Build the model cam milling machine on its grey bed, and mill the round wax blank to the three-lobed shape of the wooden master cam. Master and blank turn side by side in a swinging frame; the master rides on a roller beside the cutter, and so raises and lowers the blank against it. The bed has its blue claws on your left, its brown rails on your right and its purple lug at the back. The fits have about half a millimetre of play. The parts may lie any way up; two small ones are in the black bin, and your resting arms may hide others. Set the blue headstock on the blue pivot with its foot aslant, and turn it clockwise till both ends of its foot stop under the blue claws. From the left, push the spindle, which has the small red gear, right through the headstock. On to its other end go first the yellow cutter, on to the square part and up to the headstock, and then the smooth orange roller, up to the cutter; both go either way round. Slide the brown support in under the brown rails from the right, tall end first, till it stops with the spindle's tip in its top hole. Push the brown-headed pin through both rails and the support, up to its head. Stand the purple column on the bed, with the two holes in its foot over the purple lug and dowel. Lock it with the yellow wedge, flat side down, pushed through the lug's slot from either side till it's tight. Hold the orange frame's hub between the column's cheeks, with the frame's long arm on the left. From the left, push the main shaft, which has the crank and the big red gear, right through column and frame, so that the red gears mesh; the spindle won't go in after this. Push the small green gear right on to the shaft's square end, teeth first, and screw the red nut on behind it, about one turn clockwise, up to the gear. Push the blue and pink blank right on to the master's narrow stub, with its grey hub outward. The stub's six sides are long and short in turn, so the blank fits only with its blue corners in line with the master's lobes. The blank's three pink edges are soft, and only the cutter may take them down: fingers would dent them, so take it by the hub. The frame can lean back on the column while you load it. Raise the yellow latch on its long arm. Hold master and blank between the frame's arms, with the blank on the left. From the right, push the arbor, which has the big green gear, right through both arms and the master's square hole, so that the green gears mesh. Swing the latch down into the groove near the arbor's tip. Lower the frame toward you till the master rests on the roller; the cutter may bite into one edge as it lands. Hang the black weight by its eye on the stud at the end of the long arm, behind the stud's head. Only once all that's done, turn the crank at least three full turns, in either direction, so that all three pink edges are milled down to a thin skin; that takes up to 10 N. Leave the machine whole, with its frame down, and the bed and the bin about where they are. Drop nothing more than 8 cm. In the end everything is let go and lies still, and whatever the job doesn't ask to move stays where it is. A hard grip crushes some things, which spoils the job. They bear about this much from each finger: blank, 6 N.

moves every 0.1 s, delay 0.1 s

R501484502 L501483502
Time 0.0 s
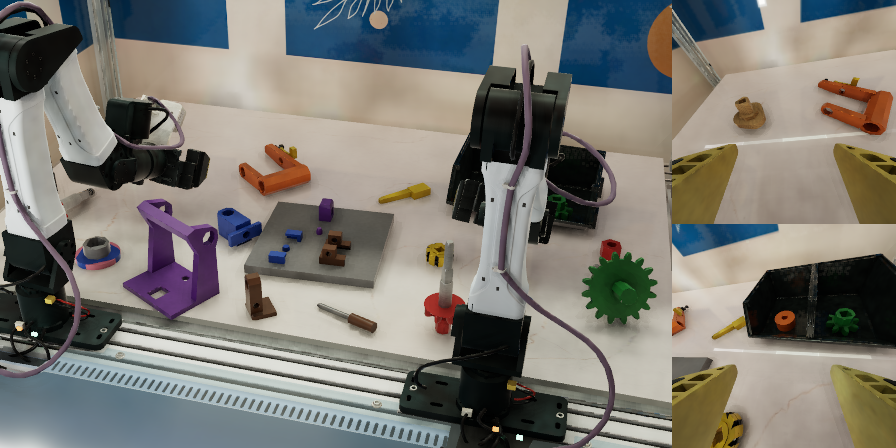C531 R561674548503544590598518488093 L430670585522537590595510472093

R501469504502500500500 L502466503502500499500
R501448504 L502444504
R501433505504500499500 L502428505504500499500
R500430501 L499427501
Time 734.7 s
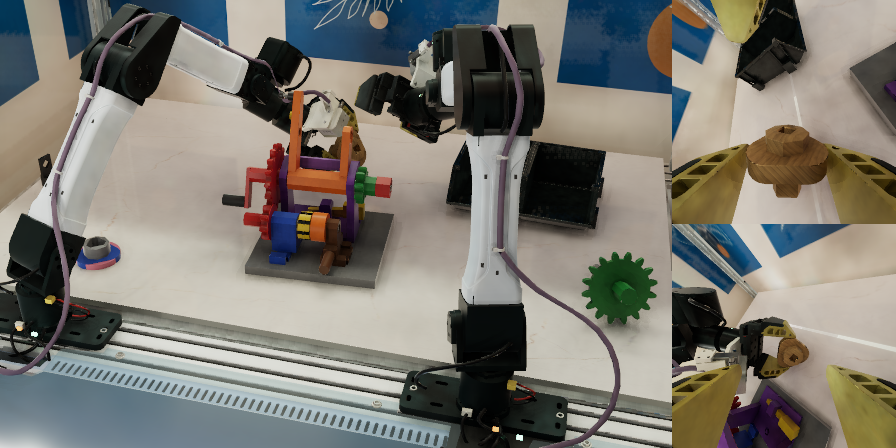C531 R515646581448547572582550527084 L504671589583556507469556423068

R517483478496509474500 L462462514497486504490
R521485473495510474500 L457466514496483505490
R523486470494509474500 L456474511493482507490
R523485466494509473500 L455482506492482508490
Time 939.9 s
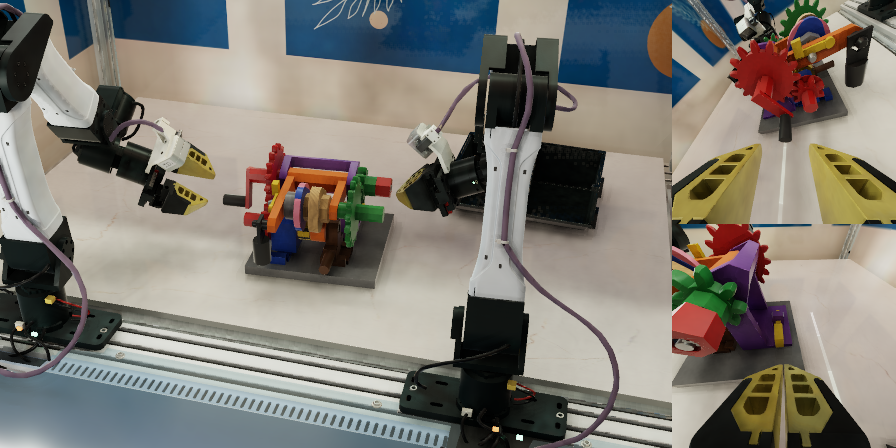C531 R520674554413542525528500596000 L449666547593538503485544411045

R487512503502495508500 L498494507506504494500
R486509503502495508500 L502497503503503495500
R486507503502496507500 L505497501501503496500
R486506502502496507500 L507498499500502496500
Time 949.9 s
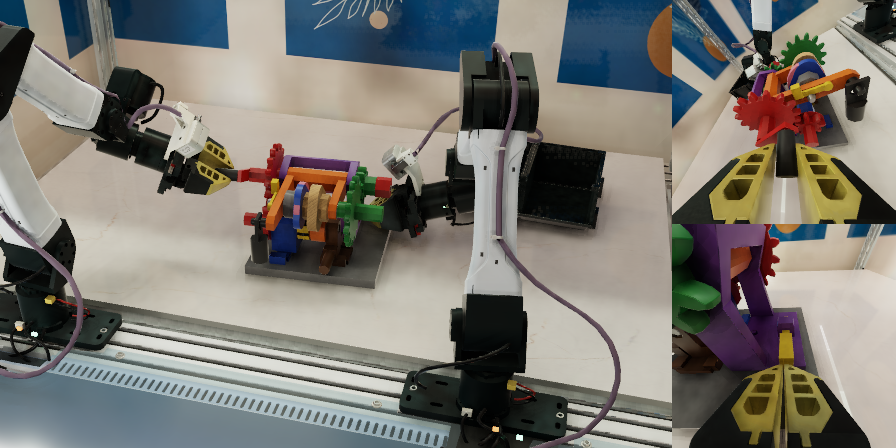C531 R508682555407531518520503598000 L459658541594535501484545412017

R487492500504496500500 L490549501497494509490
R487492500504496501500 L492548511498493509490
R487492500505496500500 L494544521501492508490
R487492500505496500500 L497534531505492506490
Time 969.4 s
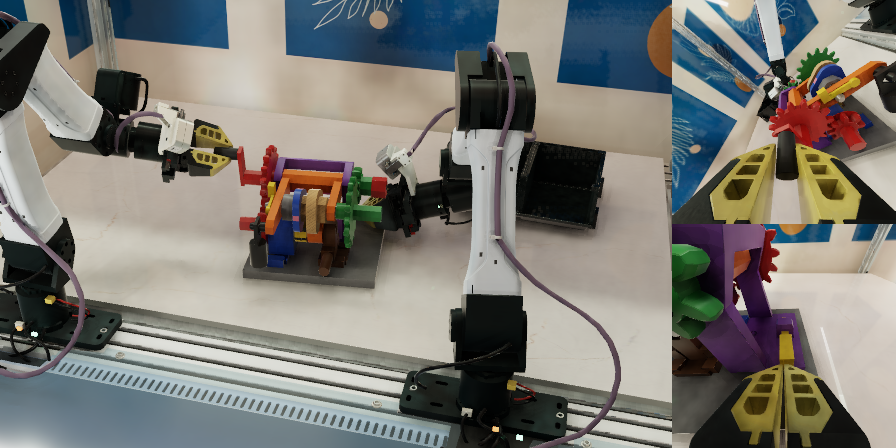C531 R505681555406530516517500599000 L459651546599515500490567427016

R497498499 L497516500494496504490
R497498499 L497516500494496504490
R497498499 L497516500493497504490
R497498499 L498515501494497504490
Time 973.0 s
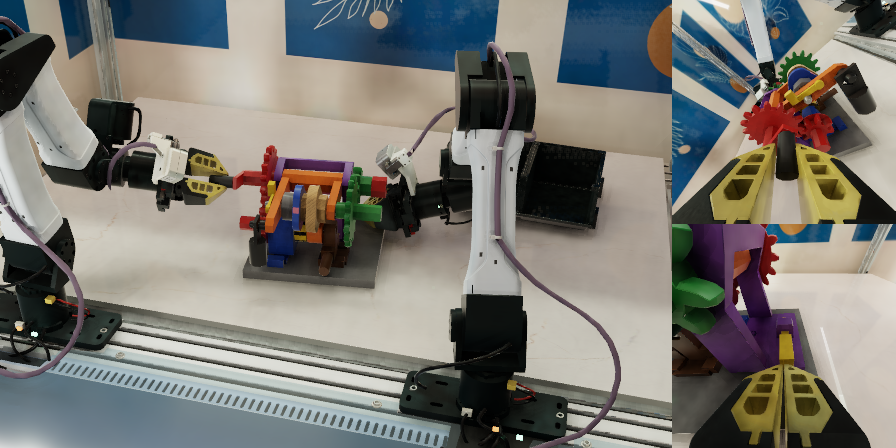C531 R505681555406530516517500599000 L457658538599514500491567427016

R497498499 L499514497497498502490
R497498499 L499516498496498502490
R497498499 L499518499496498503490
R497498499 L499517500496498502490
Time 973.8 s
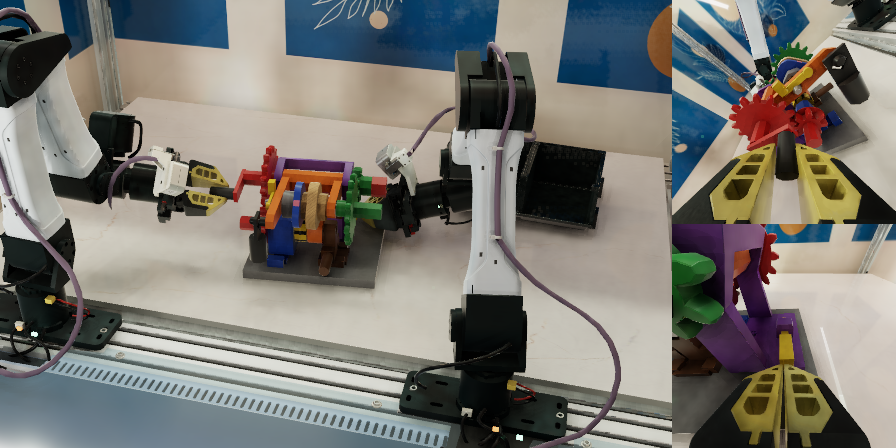C531 R505681555406530516517500599000 L457663537599514500491567427016

R497498499 L499513504498497502490
R497498499 L500512505499497502490
R497498499 L500512507499497502490
R497498499 L500513508499496502490
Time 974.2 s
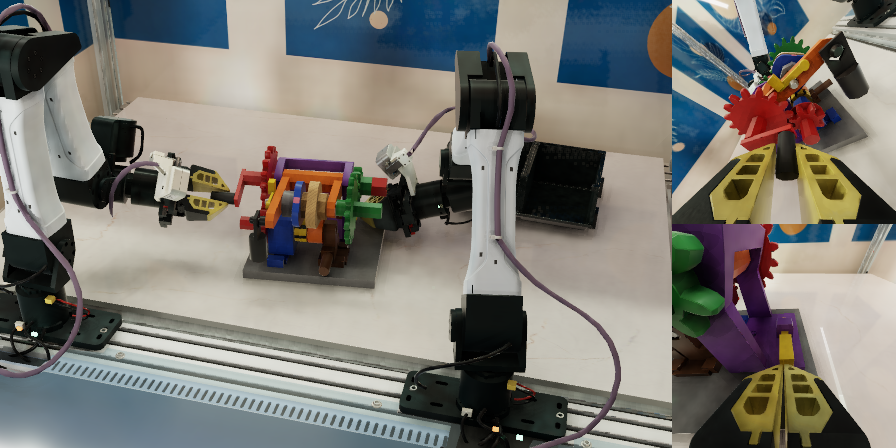C531 R505681555406530516517500599000 L458665538599514500491568427016

R497498499 L500512508499496502490
R497498499 L500511509499496502490
R497498499 L500511511499496502490
R497498499 L500512512499496502490
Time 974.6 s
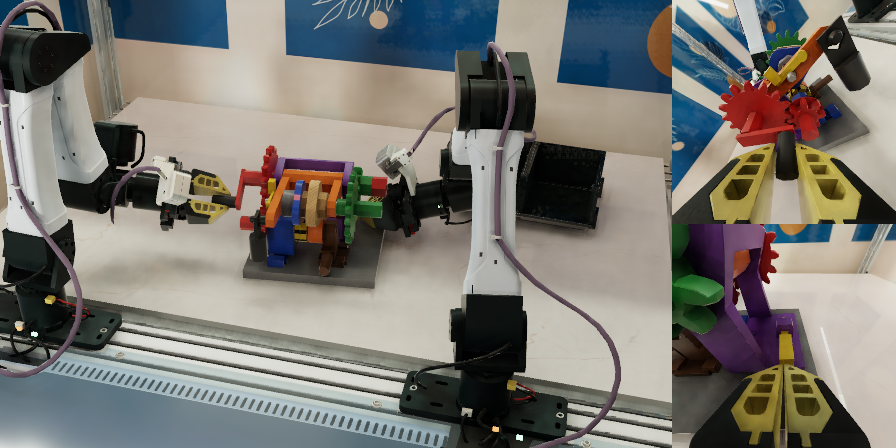C531 R505681555406530516517500599000 L458667539599513501491568428016

R497498499 L500511513499496502490
R496498499 L500510513499496502490
R497498499 L500509514499497502490
R497498499 L501510516500497502490
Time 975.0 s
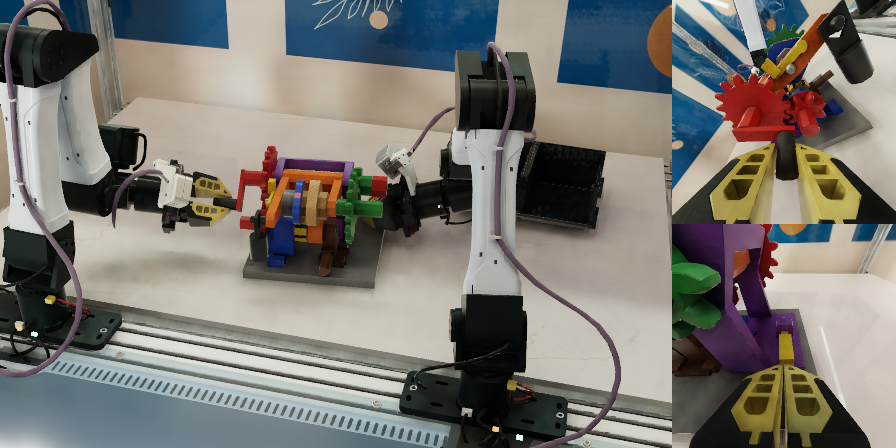C531 R505681555406530516517500599000 L458669540599513501491568427016

R497498499 L501509515500497502490
R497498499 L501508516501496502490
R497498499 L501507517502496502490
R497498499 L502506518502497502490
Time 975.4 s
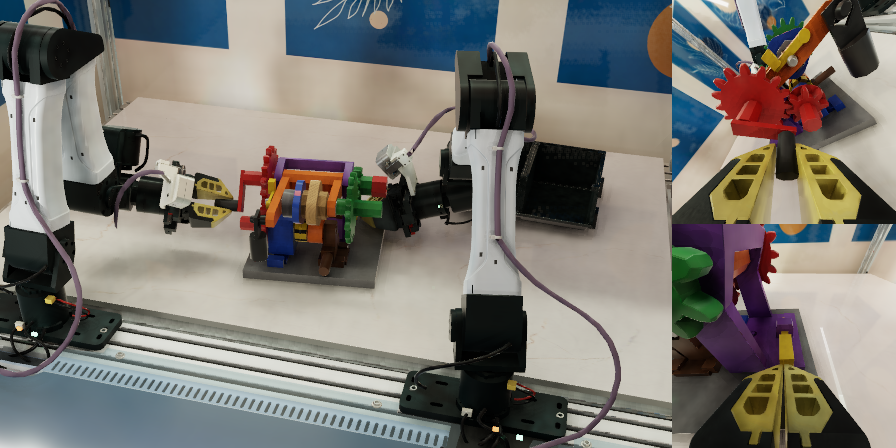C531 R505681555406530516517500599000 L458670542599513500491567426016

R497498499 L502506518502497502490
R496498499 L502505519503496501490
R497498499 L502504521503496501490
R497498499 L502503522503496501490
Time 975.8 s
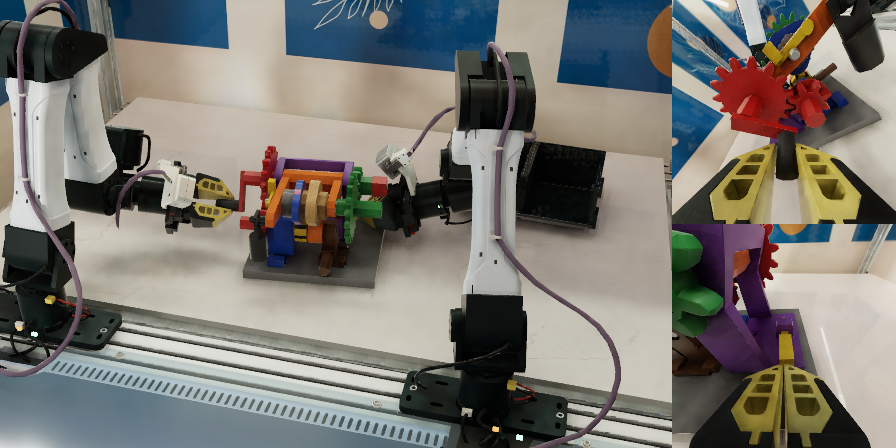C531 R505681555406530516517500599000 L458671544599513500491567426016

R497498499 L502502521503496502490
R497498499 L502501522504496501490
R497498499 L503500525504496501490
R497498499 L503499526505496501490
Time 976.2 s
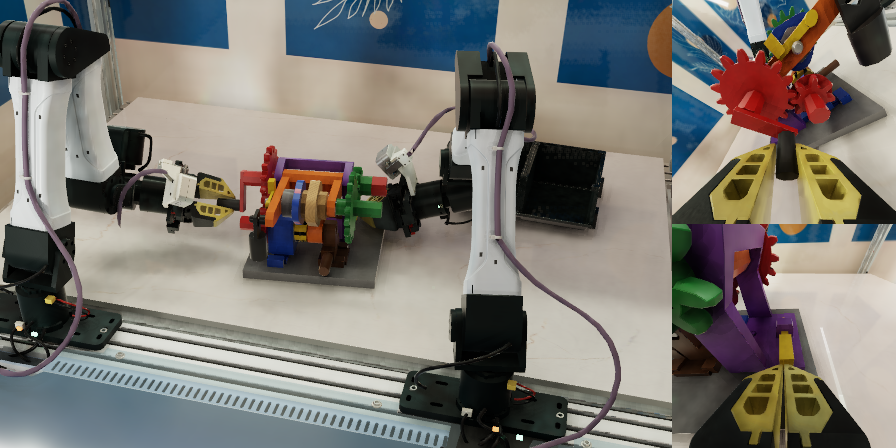C531 R505681555406530516517500599000 L459672545599513500491567426016

R497498499 L503498524505497501490
R497498499 L503497523505497501490
R496498499 L503496524506497501490
R497498499 L503494525506497500490
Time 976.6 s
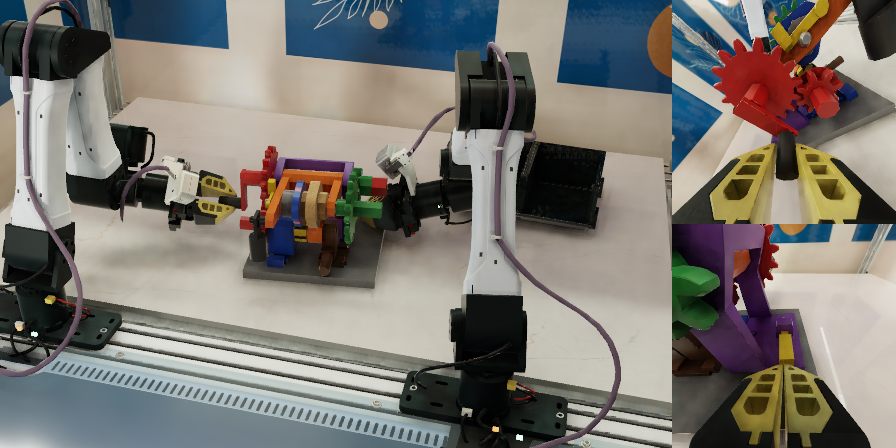C531 R505681555406530516517500599000 L459672548599514499490565425016

R497498499 L504494525507497500490
R497498499 L504492525508497500490
R497498499 L504490525508497500490
R497498499 L504488527509497500490
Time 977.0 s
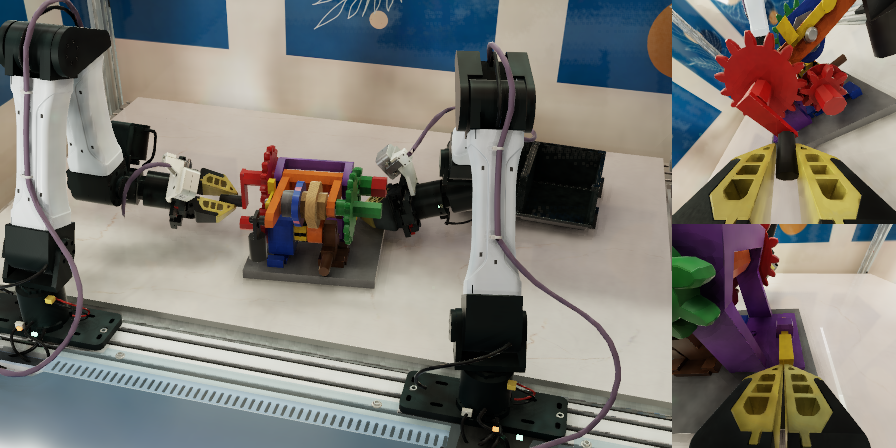C531 R505681555406530516517500599000 L459672549599514499490564424016

R497498499 L504488526509497499490
R497498499 L504486525509497499490
R497498499 L504484524510498499490
R497498499 L505482525510498499490
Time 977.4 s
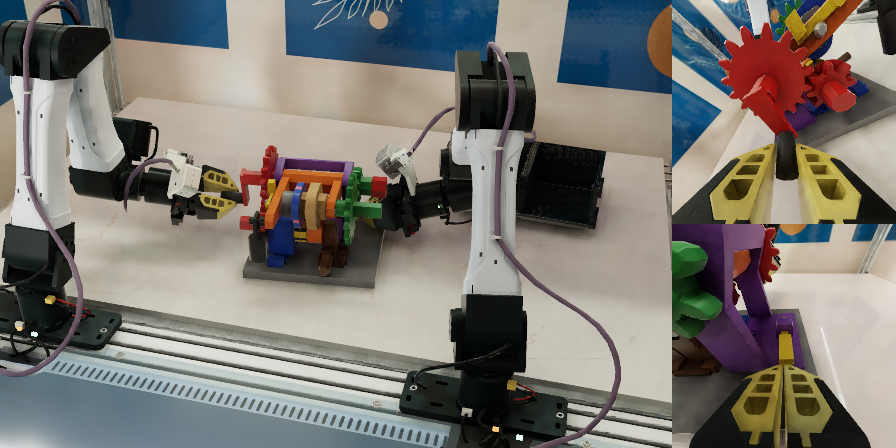C531 R505681555406530516517500599000 L459672551599514498490563423016

R497498499 L505481525510498499490
R497498499 L504480523511498498490
R497498499 L504477524512498498490
R497498499 L505474525513498498490
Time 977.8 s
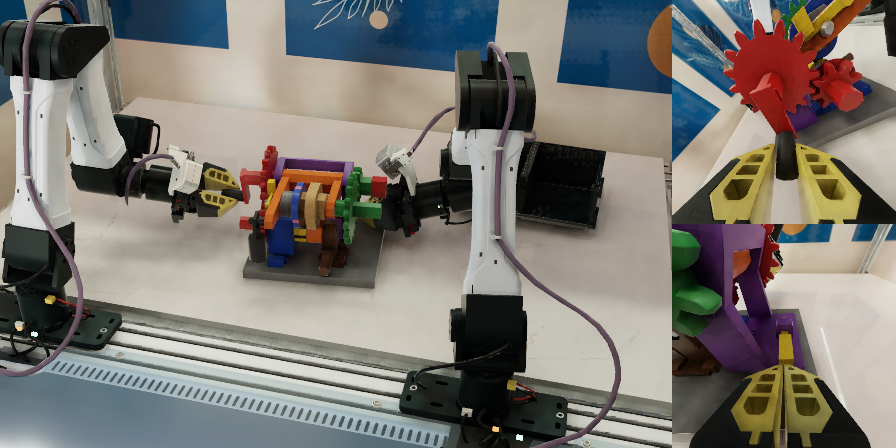C531 R505681555406530516517500599000 L460672552599515497489561422016

R497498499 L505473525513498498490
R497498499 L505471524514498498490
R497498499 L504469523514498497490
R497498499 L505467522514498497490
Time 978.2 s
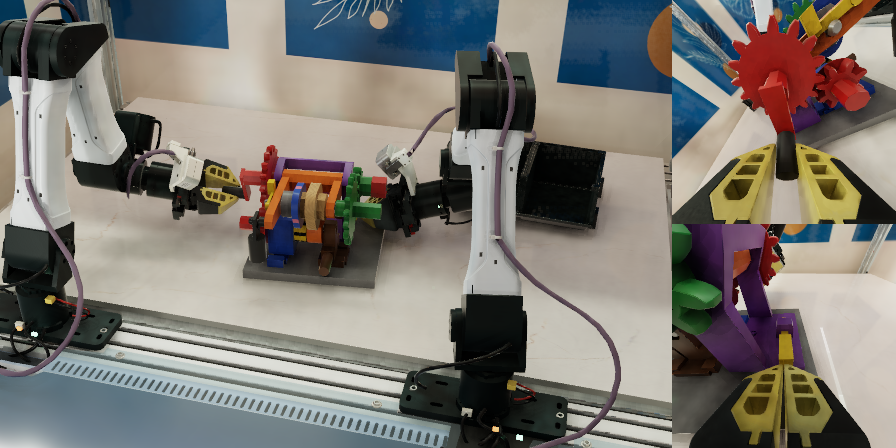C531 R505681555406530516517500599000 L460671553599515497489560421016

R497498499 L505466523515499497490
R497498499 L505464522516499496490
R497498499 L505461522517499496490
R497498499 L505458522518499495490
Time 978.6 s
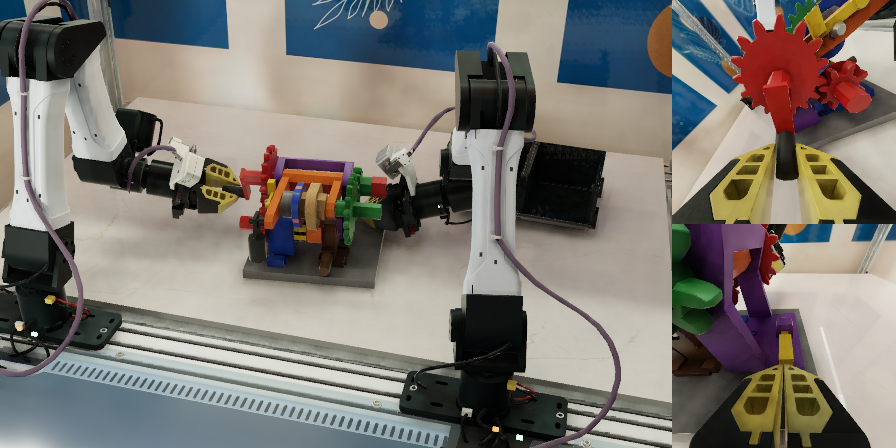C531 R505681555406530516517500599000 L460671553599516497488557418016

R497498499 L505457522519500495490
R497498499 L505455521519500495490
R497498499 L505452519519500495490
R497498499 L505452518520500495490
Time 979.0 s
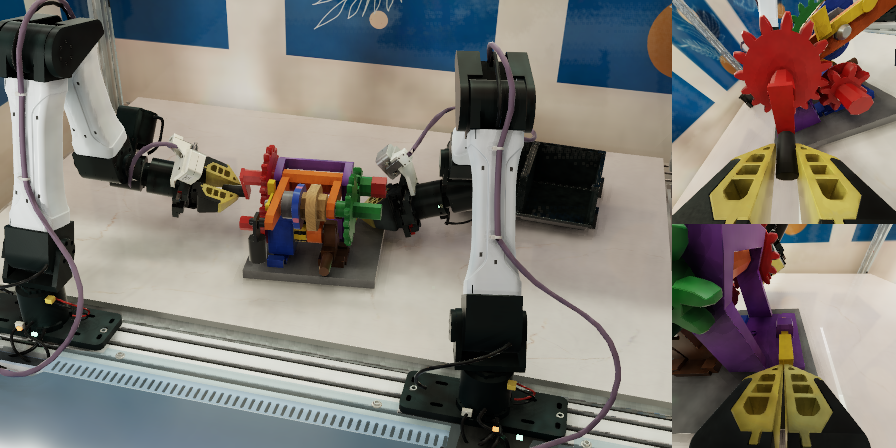C531 R505681555406530516517500599000 L460671554598518497488553416016

R497498499 L505454518520501494490
R496498499 L500500500500500500490
R497498499 L500500500500500500490
R497498499
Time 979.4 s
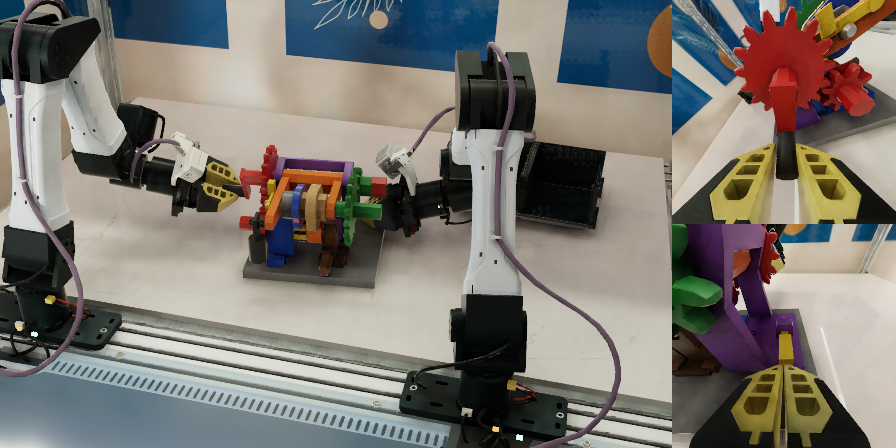C531 R505681555406530516517500599000 L460671554598520499488551415016

R497498499 L500498502
R497498499 L500498502
R497498499 L500498501
R497498499 L500499500500500500490
R497498499 L500500500
R497498499
R497498499
R497498499
R497498499
R497498499
R497498499
R497498499
R496498499
R497498499
R497498499 L500500500500500500531
R497498499 L500500500500500500531
R497498499 L500500500500500500523
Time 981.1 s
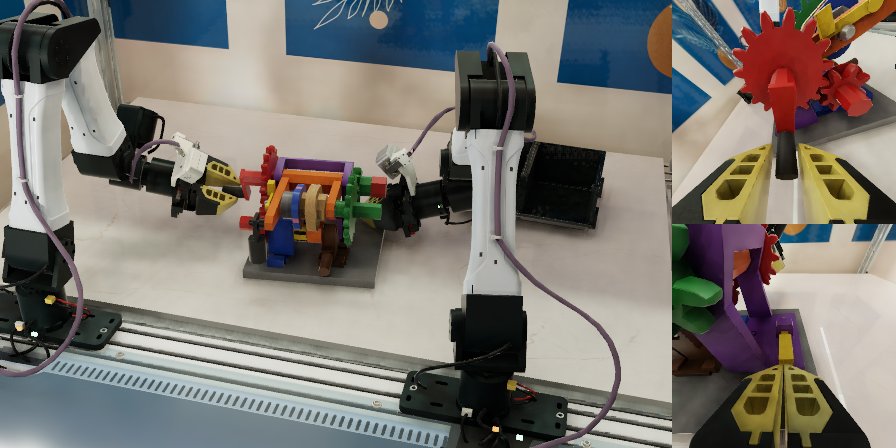C531 R505681555406530516517500599000 L459671553598521498488550414045

R497498499 L500499501
R497498499 L500499501
R497498499 L501499501
R497498499 L501499501
R497498499 L500499501
R497498499 L500499502
R497498499 L500499502
R497498499
R497498499
R497498499
R497498499
R497498499
R497498499
R497498499 L501499501
R497498499 L501498501
R497498499
R497498499
R497498499
R497498499
R497498499
R508494503503500499500 L488495500500500499524
R519489507506500498500 L476491500499501498524
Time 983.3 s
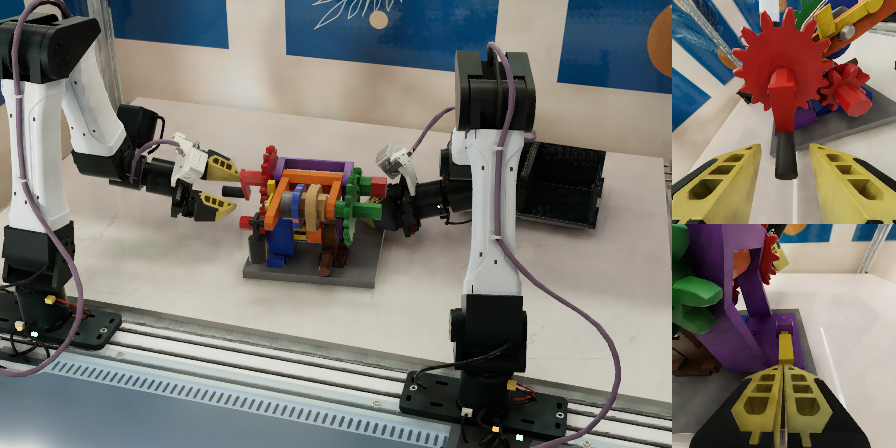C531 R505681555406530516517500599000 L459671553598521498488550414057

R528477508506503495500 L472487505497498501513
R536468507503507493500 L475483508495496505500
R541463502500511491500 L481484505492495508500
R545457497497515488500 L485486503488493510500
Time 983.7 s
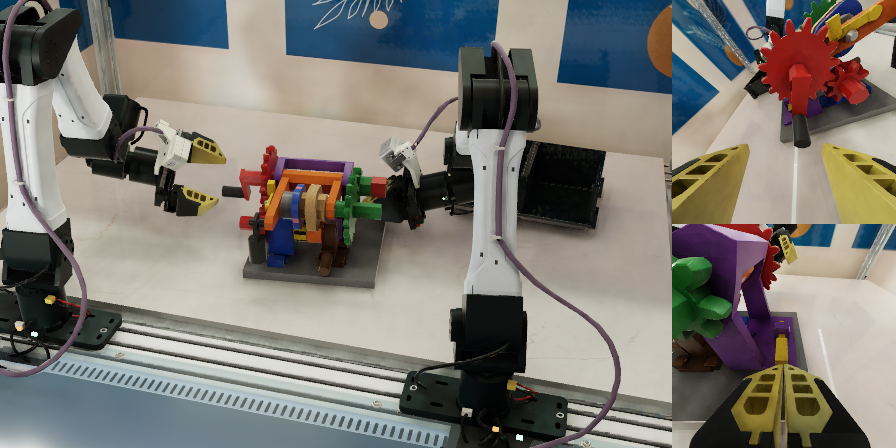C531 R509676556407532518517496598000 L452666558598522502491548413070

R545457491494517486500 L486489503484490512500
R540467487491516487500 L488492503485490512500
R540476482487518488500 L488490505484488513500
R541480480485519488500 L487489506483486514500
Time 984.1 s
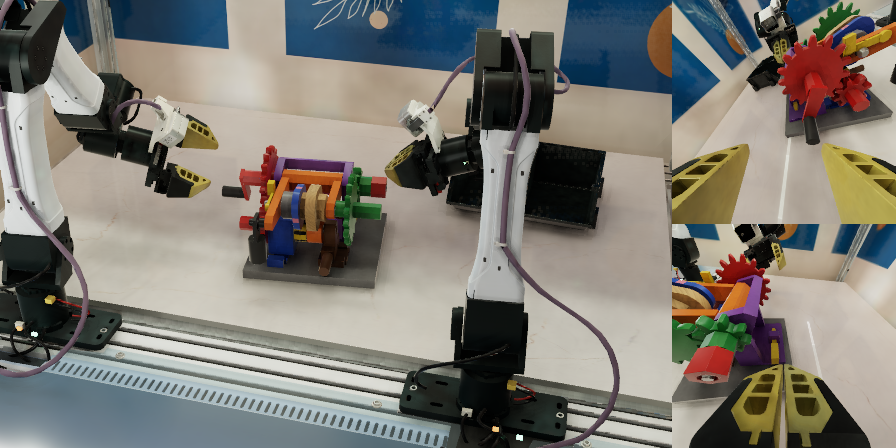C531 R517661555412540528527492596000 L449661560595531506493538408070

R538484482486518489500 L488490504485487512500
R540478480488520488500 L485486504484485513500
R542476475487522487500 L483484503483483513500
R545473469487525487500 L480479502482481514500
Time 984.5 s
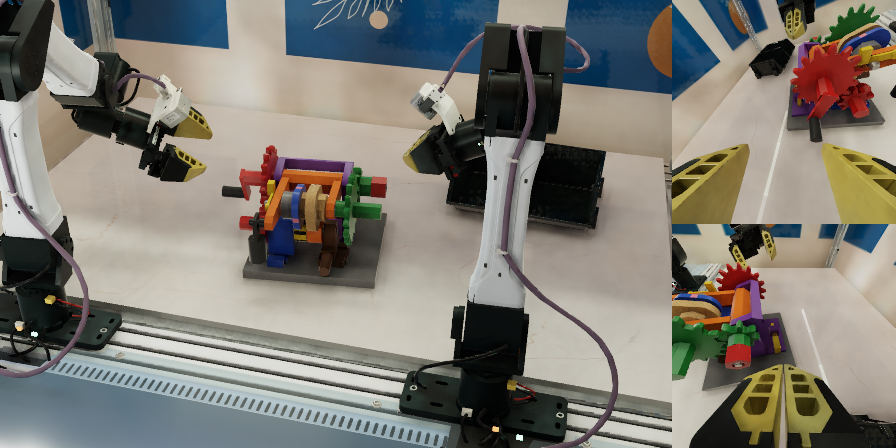C531 R524655552419548535537495593000 L447656562591540511499528404070

R545472466487526487500 L479476499482479515500
R543477462486527488500 L476477494482478515500
R542482459485527488500 L475479491481477515500
R540487457485527489500 L473480487482477514500
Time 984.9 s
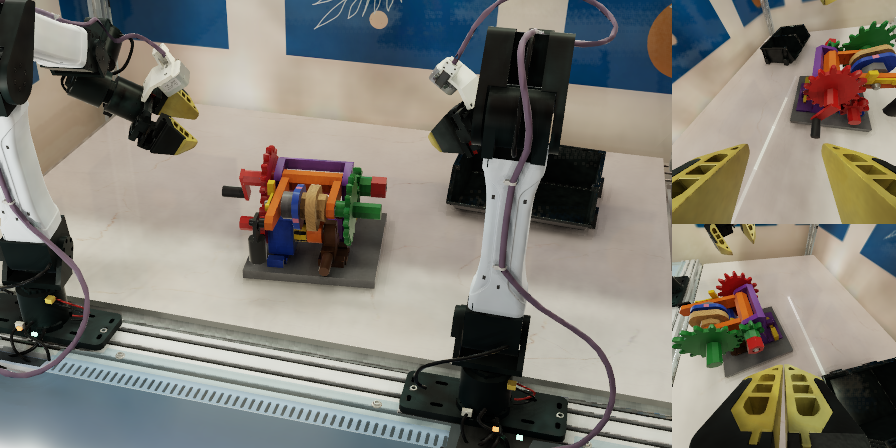C531 R534642542434558548556495583000 L443645563582553520515515402070

R537490458486526490500 L474483486483478513500
R531496465488522492500 L477488487486481511500
R528500468488520493500 L479491487488483510500
R526502472489519494500 L480492488490485509500
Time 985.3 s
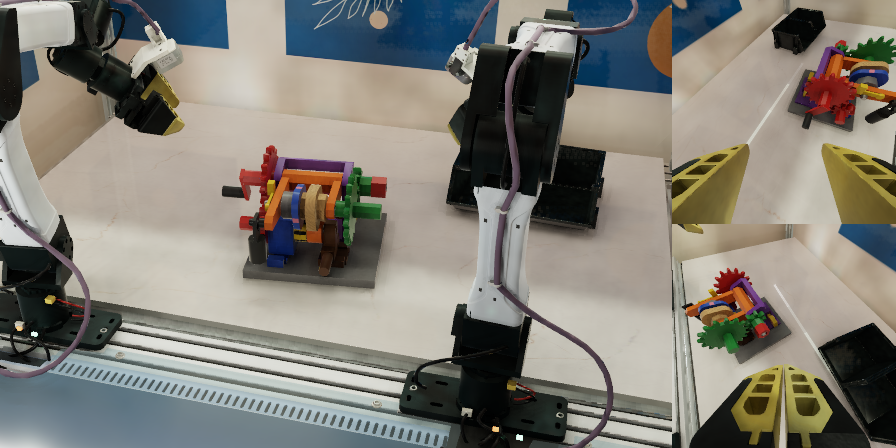C531 R539636534445564553567497574000 L438640560574562525528505404070

R525502473490518494500 L481491489492486508500
R523501475492517495500 L483490491495488507500
R521502479493514495500 L486492493496490506500
R519504482493513496500 L487494494497491505500
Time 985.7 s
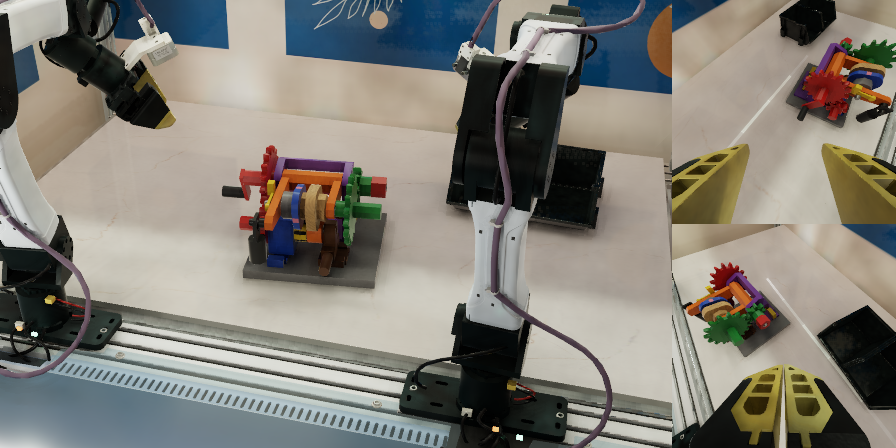C531 R542635528452568555574499567000 L435637556568568527537500407070

R519505483494512496500 L487494494498492505500
R519504483494512496500 L487493494499492505500
R519503483495513496500 L488491495500492505500
R518502483495512496500 L488491495500493505500
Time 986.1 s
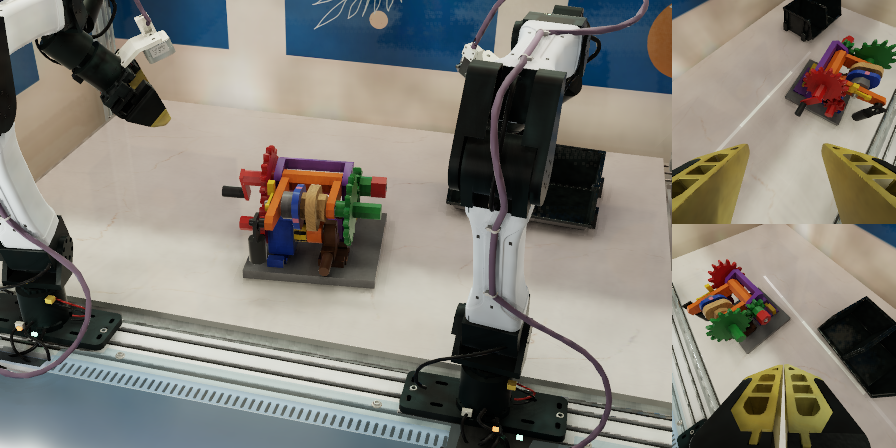C531 R543635526454570555577500564000 L433636555565570527541498409070

R517503485495511496500 L489493497500494505500
R517504488495510496500 L491495498500495504500
R516504490496509496500 L492497499501495503500
R516504491496509496500 L492498500501495503500
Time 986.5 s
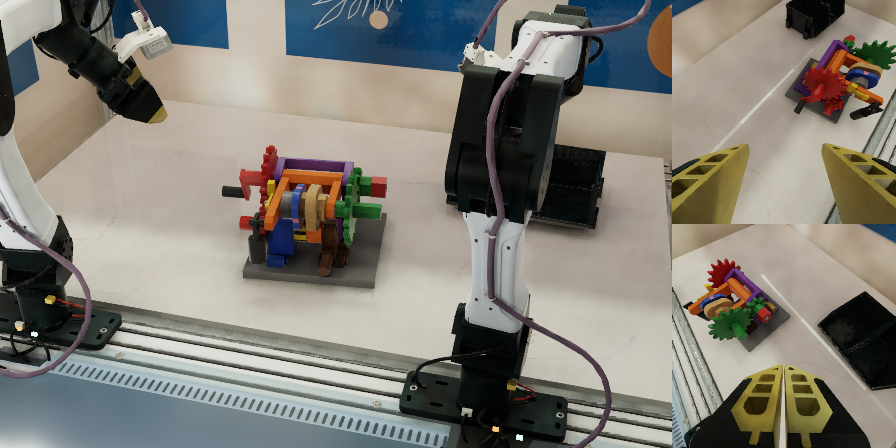C531 R543635524455571555578501562000 L432635554563572528543497410070

R516504491497509496500 L493497501502496503500
R516503492497509496500 L493498501502496503500
R513503493497507496500 L494498500502497502500
R508502496498504497500 L496498500
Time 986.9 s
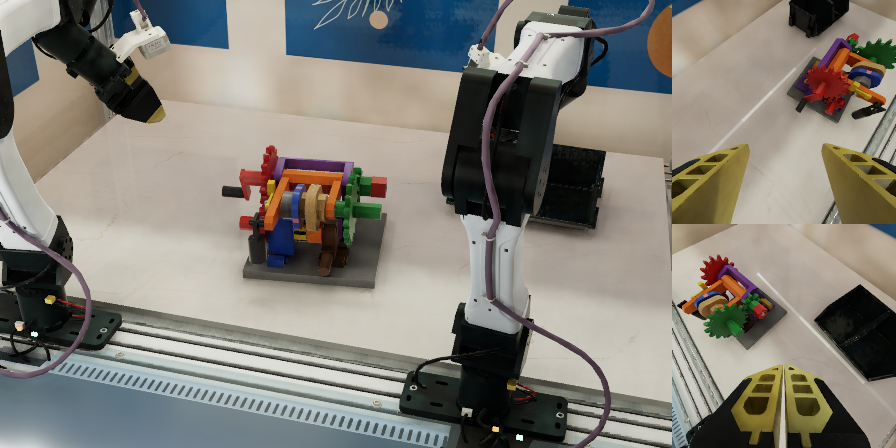C531 R546635523460573556582500557000 L431634554561573531545499411070

R504502498
R502501499
hold
hold
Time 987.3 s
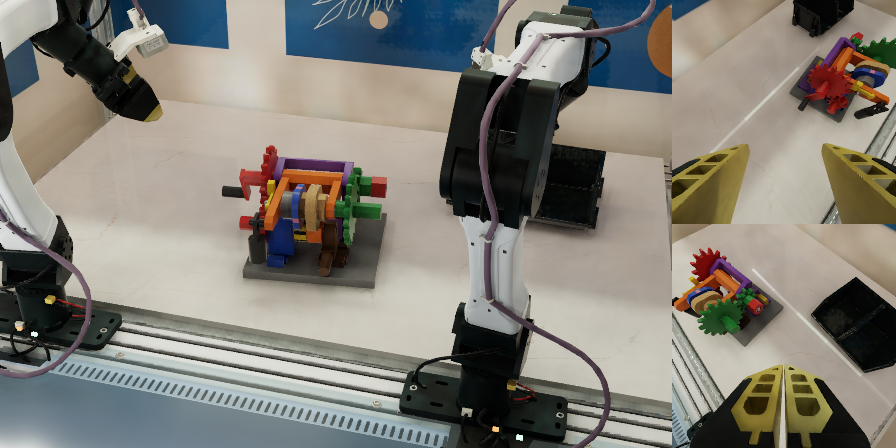C531 R547636522463574556583500556000 L430634554560573532546500411070

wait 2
R499500500500500501540
R500499501500500501540
R500499501501500501540
R499499501501499501531
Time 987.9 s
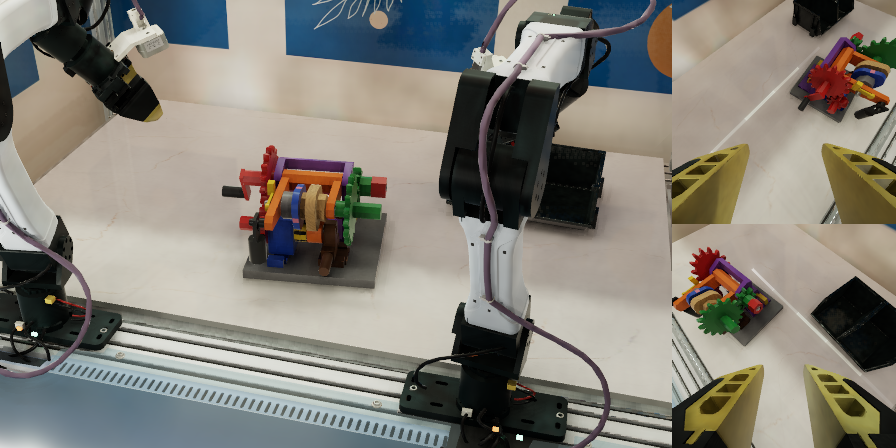C531 R547636522463574556583500555046 L430634554560573532546500411070

R499499501500499501523
R498499501500499501508
hold
hold
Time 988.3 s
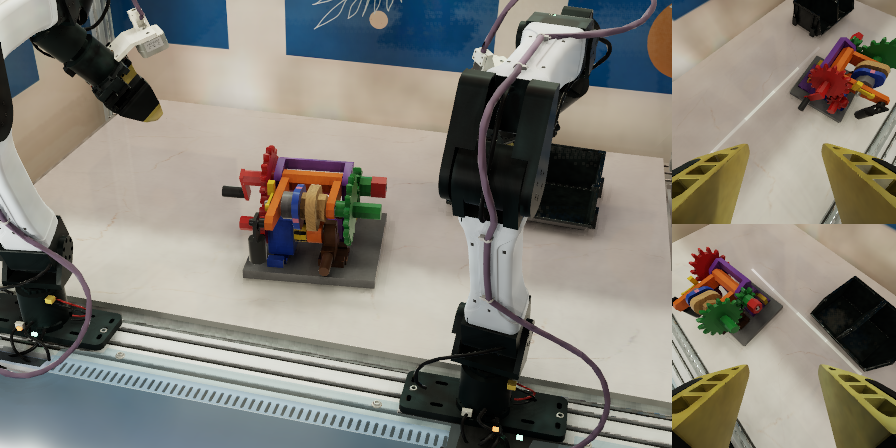C531 R547636522463574556583500555069 L430634554560573532546500411070

hold
hold
hold
hold
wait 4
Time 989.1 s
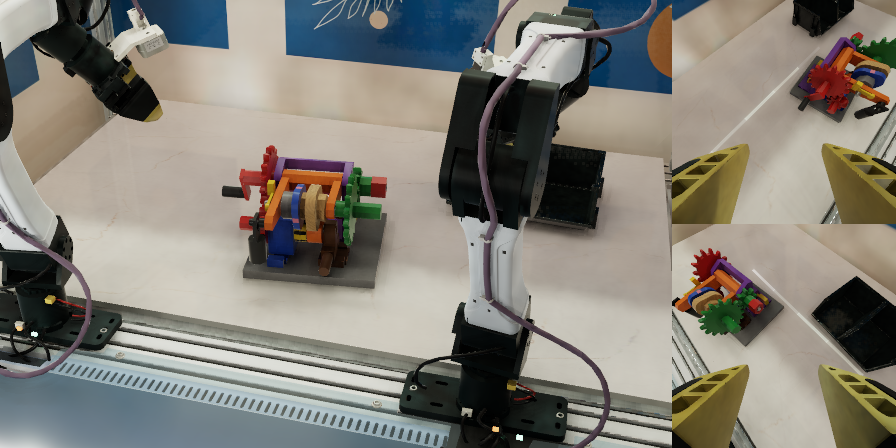C531 R547636522462574556583501556069 L430634554560573532546500411070

hold
hold
hold
hold
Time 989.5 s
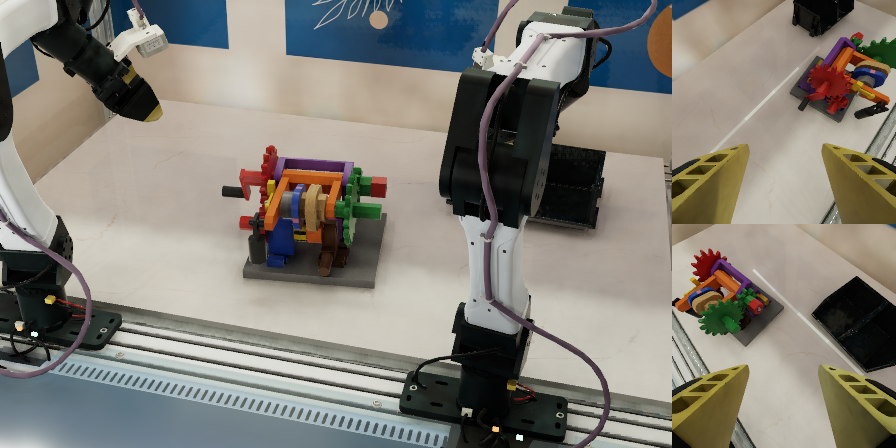C531 R547636522462574556583501556069 L430634554560573532546500411070

hold
hold
hold
hold
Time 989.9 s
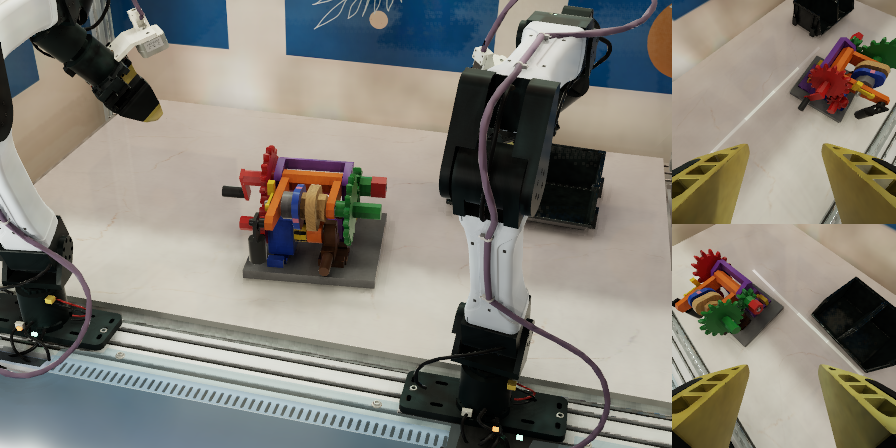C531 R547636522462574556583501556069 L430634554560573532546500411070

hold
hold
hold
hold
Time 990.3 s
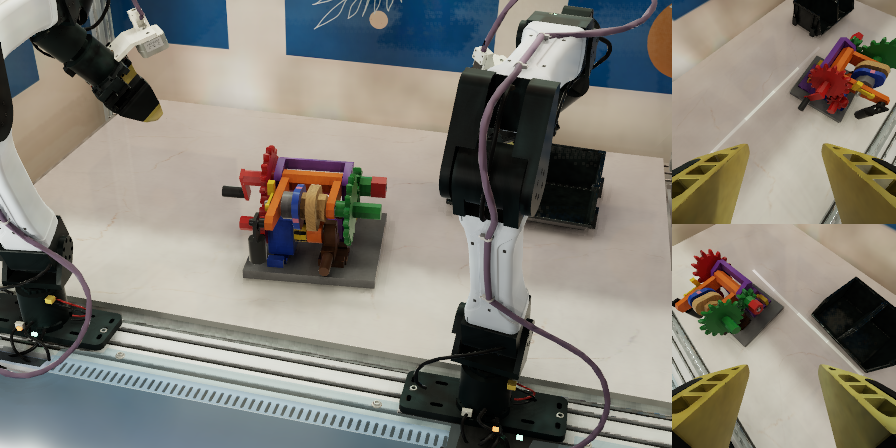C531 R547636522462574556583501556069 L430634554560573532546500411070

done
